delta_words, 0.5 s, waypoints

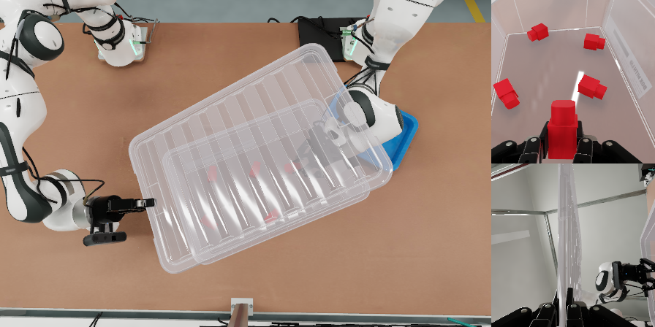R -257 748 156, 94 -34 6, 33 93 14, 10. L 152 938 315, -68 71 -14, -22 -2 98, 32. Camera 1058, -1 94 33, 100 2 0

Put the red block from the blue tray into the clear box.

R right 0 tipaway 0 close 9 L left 7 down 9 near 8 tipnear 1 tipleft 1 open 24
